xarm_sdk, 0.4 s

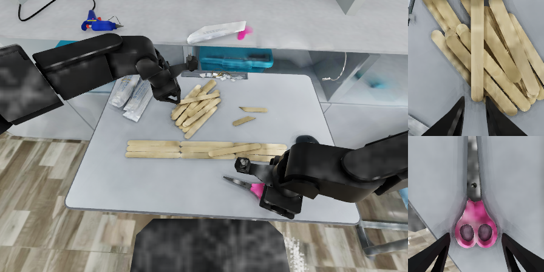R 319 -139 18, -1 0 -100, 92 -39 0, 67. L 600 112 40, 14 -30 -95, -95 -31 -4, 26. Base. Camera 217 26 461, 50 0 -86, 0 -100 0
right.set_servo_cartesian([318.6, -138.8, 17.5, -179.8, 0.3, 67.2])
right.set_gripper_position(567)
left.set_servo_cartesian([599.6, 111.7, 40.0, -177.6, -18.9, -72.8])
left.set_gripper_position(225)
base.move(0.0, 0.0, 0.0)

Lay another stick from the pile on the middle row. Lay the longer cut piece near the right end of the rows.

right.set_servo_cartesian([323.2, -137.9, 54.2, -179.0, 0.0, 69.3])
right.set_gripper_position(540)
left.set_servo_cartesian([599.7, 111.8, 40.2, -177.6, -18.9, -72.8])
left.set_gripper_position(234)
